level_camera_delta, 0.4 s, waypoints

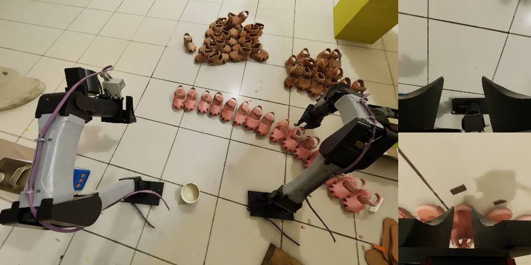R 522 694 286, 6 100 8, 79 0 -61, 30. L -325 500 251, 4 89 45, 100 0 -10, 68. Camera 728, -4 94 34, 100 4 0

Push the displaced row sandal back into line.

R507399508525501481523 L500500500500500500501
